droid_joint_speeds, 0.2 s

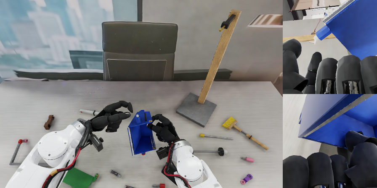R joints -96 -82 73 -81 -8 -9 -4, 488 -55 111, 39 90 22, -84 24 49, 1, tips -8 -144 184, -2 -147 182, -19 -117 104, -9 -115 98, 5 -116 88. L joints 92 -72 -76 -94 -10 -1 -27, 447 16 228, -5 -93 38, 83 -25 -51, 24, tips -18 139 199, -12 165 191, -13 122 113, 1 121 103, 13 122 90. Camera 90 -16 695, 69 -1 -73, -2 -100 0

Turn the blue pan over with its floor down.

[0.00, 0.00, 0.00, 0.00, 0.00, 0.00, 0.00, 1.00, 0.000, 0.000, 0.000, 0.000, 0.000, 0.000, 0.000, 0.000, 0.000, 0.000, 0.000, 0.000, 0.000, 0.000, 0.000, 0.01, 0.05, -0.05, -0.03, -0.05, 0.02, -0.05, 0.72, 0.000, 0.000, 0.000, 0.000, 0.000, 0.000, 0.000, 0.000, 0.000, 0.000, 0.000, 0.000, 0.000, 0.000, 0.000]
